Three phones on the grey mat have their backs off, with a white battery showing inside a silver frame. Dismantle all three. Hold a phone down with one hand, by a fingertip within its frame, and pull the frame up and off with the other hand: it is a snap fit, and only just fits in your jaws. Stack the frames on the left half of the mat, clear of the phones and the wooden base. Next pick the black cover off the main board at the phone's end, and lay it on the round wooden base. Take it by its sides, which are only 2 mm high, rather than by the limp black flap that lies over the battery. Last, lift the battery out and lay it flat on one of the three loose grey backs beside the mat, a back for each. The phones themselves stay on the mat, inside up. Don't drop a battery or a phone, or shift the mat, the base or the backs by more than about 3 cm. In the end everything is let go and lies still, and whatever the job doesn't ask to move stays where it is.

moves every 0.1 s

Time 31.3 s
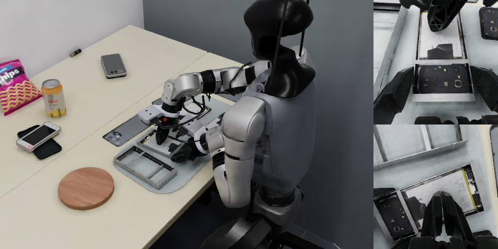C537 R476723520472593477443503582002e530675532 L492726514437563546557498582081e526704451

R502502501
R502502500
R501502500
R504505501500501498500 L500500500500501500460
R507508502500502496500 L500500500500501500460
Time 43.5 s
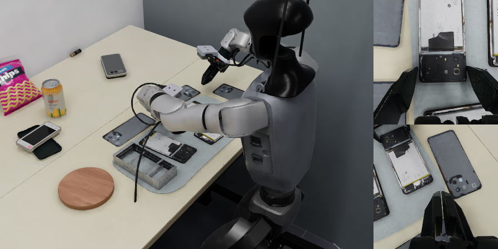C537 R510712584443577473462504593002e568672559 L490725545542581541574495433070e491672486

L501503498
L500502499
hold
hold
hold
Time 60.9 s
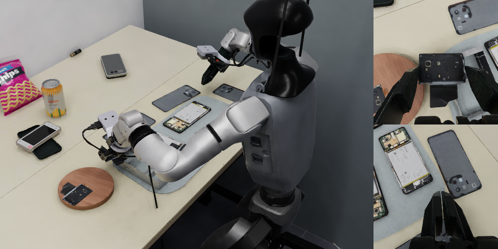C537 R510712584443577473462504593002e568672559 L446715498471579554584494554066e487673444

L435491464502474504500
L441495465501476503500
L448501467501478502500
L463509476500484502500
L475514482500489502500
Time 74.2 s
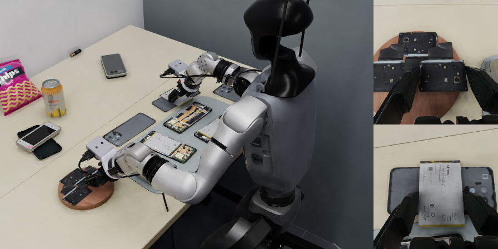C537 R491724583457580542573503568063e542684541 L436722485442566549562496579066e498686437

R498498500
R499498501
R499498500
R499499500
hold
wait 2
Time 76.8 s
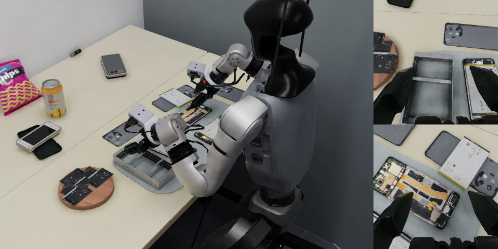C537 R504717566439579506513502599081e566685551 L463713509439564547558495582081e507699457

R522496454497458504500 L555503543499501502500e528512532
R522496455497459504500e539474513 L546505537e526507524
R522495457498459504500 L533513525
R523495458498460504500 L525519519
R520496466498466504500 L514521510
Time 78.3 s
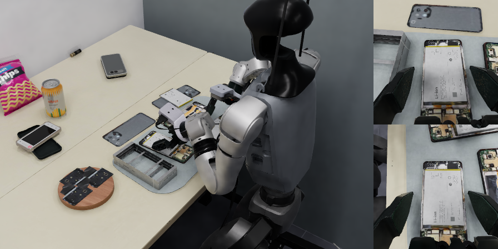C537 R519720538458575450428505569081e584674556 L478722521437563546558498582081e517703462

R499499505 L505502502
R499499505 L502500501
R499499505
R499499505
R499499503
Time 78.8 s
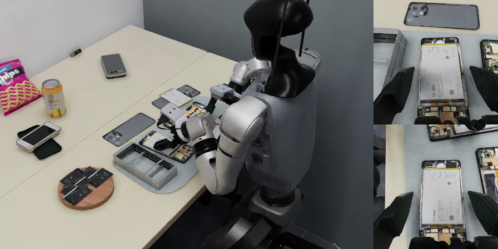C537 R519720538457575450428505570081e585674556 L479722522438563547559497581081e517703462

R500499502
hold
hold
hold
hold
R500503500500500500488 L500502500500499500488
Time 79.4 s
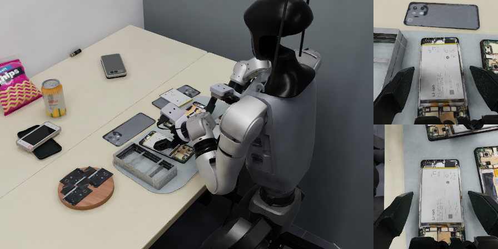C537 R519720539457575451429505570079e585674556 L479722522438563547558497581079e517703462

R499506500500501501488 L499504499500499500488
R499507500500501500493 L499505499500499500493
R500506500 L500506499
R500505500 L500505499
R500504499 L500505499
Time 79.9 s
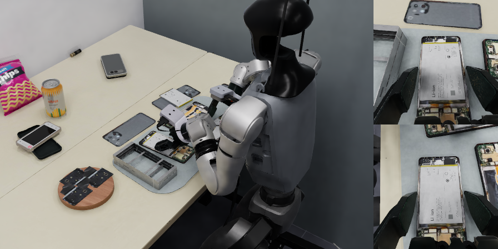C537 R519722539456575451429504571070e585675556 L479723522438563547558497582070e518703461

R500503499 L500504500
R500503499 L500504499
R500504499 L499505499
R500504499 L499505499
R500505499 L500505499
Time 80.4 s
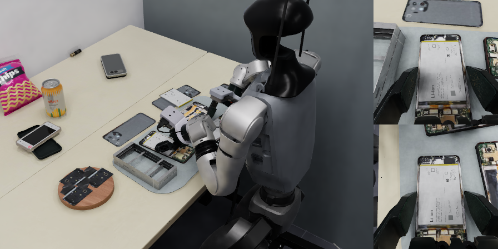C537 R519723539456575451429504571070e585676555 L479725522438563547558497582070e518703461

R500505499 L500506499
R501504499 L500504499
R501503499 L499503499
R500502498 L500502499
R500502499 L500502499
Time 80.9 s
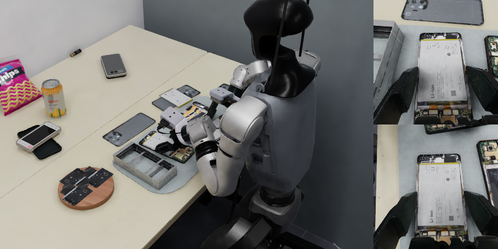C537 R519724539456575451429504571070e585676555 L479726522438563547558497582070e518703460

L500502499
hold
hold
hold
hold
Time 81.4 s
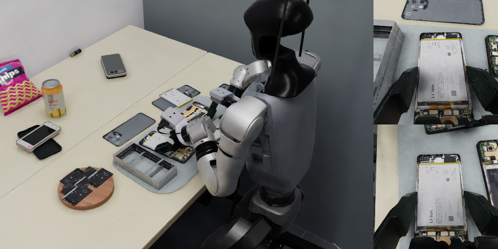C537 R519724539456575451429504571069e585676555 L479726522438563546558497582070e518703460

R501501499499500500483 L500501499500500500483
R501501499499500500483 L500501499500500500483
R502501498499500499490 L500501500499500500490
R502501498499500499490 L500501500499500500490
R502501498499500499490 L500494500499500500490
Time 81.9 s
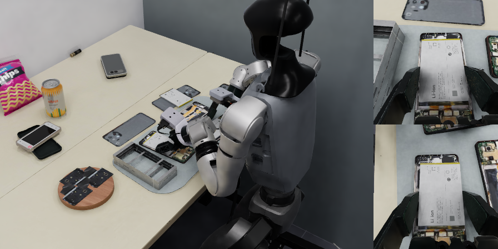C537 R518724540455575452430503571063e585676555 L479726522437563546557497582063e517703461

R502501499 L501487500
R501494499 L491482507500502500490
R501487499 L479478516503503500490
R503481507500506500490 L470484522502504500490
R502476516501513502490 L469493523501504499490
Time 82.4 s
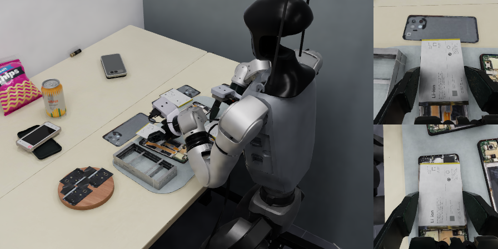C537 R521722540456576452432507573063e587674555 L472720527439563548561499579063e511700467

R505480528501524503490 L467497524501504499490
R506484535502531504490 L465497524501504499490
R507488542502534504490 L467496523501503499490
R505488544503535505490 L468497520501502500490
R506489546504535504490 L474498518502502500490
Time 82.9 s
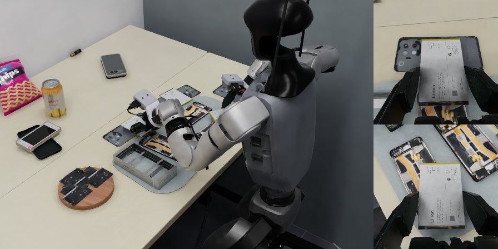C537 R529720555440577477473507596063e597669552 L460721537444565552567498574063e501693473

R507490546504536504490 L476498515
R508491546503536503490 L481499513502502501490
R510492546503536503490 L483499511502501502490
R513493547503536502490 L488500508503500502490
R515494547503536501490 L492499507503500502490
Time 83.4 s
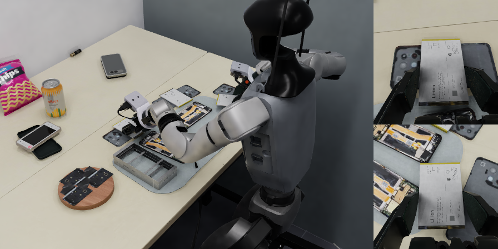C537 R535719572437576513526505596063e601673548 L455725540446566553569498573063e498689476

R515495543503533501490 L495497506503500502490
R514497539502530500490 L496497505503500502490
R511500532502524501490 L496496505503499502490
R509503527502519500490 L496497504
R506506518503512500490 L497497503
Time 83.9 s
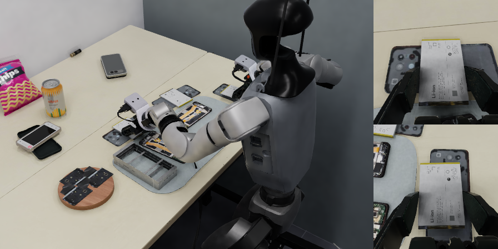C537 R541721584446577535559505580063e599678546 L454726541445564554569497573063e498689477

R502508512503506500490 L497496502
R500508507503503501490 L498496502
R499505507503502501490 L498496502
R498500507503501501490 L498496502
R499497507 L498496502
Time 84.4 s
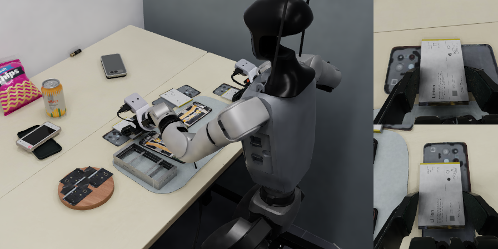C537 R542725585448577537562505578063e599680545 L454726541445564554568497573063e498689477

R499496506 L498496502
R500496505 L498496502
R500496505 L498496501
R500496505 L499497501
R499497505 L499497501
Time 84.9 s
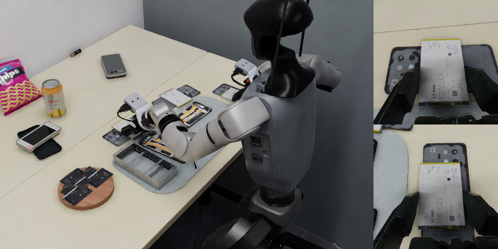C537 R542725585448577537562504578063e598680545 L454726541445564554569497573063e498689477

R499497504 L499497501
R499497503 L499497501
L499497501
L499498501
hold
hold
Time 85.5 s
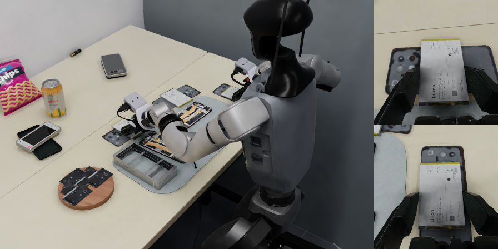C537 R542724586448576539563503578063e598680545 L454725541445563554569497573063e498689477

R499499500500500501520 L499499500500500500520
R500500500500500501520 L499499500500500500520
R500501500500500500513 L500500500500500500513
R501502499 L501502499
R501502499 L501502499
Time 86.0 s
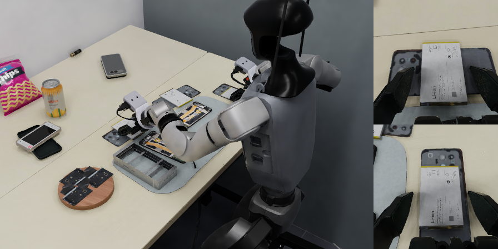C537 R541723587447575539563503578081e598680545 L453725542445563555568497573081e498689477

R501502498 L501502500
R501502499 L501502500
L501502499
L501502499
R501495500 L501495499
R501489500 L501486500
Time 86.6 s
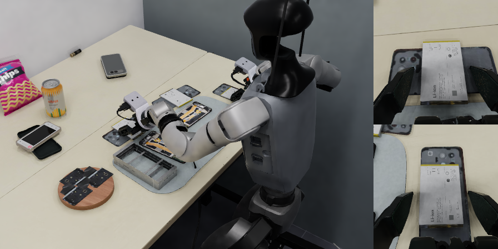C537 R542723586448576539563503578081e598680545 L453724541445563554568497573081e498689477

R500479500 L506476494
R499473500 L512468489
R499474499 L516470485
R499476499 L518476483
R499480500 L514482485
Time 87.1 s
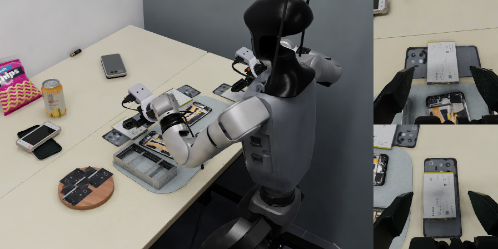C537 R542714586448576539563502578081e599677547 L458714535444563554568498573081e498691473

R499483500 L512485489
R499486500 L509490492
R499488500 L508493494
R499492501 L505496496
R499495501 L503499499
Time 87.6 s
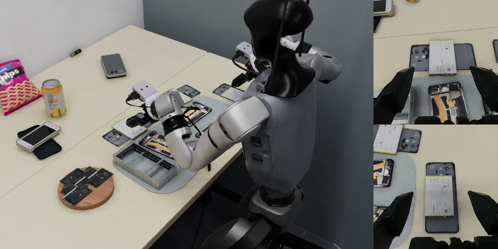C537 R542710586448576539562503578081e599675548 L461710532444563554568497573081e500693472

R499497501
R499497501 L502501500
R499498501 L502501500
R499498501 L502501500
R499498501
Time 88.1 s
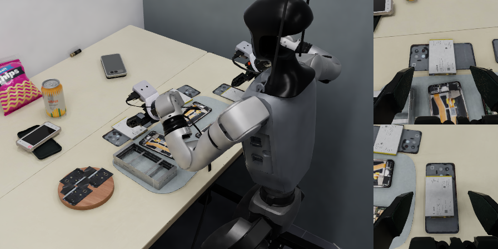C537 R542709586448576539562503578081e599675548 L462710532445563555568497573081e500693472

hold
hold
hold
hold
hold
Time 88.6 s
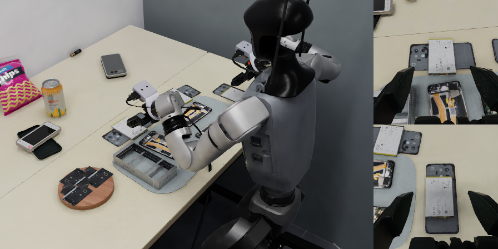C537 R541709586448576539563503578081e599675549 L462710532445563555568497573081e500693472

hold
hold
hold
hold
hold
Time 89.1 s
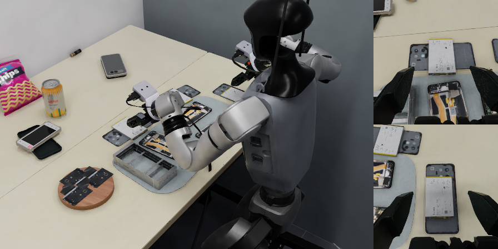C537 R541709586448576539563503578081e599675549 L462710532445563555568497573081e500693472

hold
hold
hold
hold
hold
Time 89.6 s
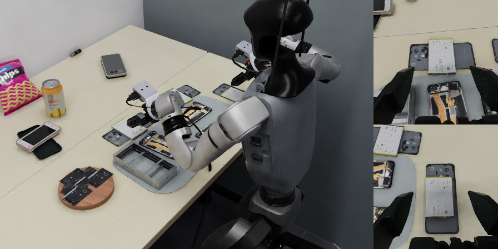C537 R541709586448576539563503578081e599675549 L462710532445563555568497573081e500693472

done
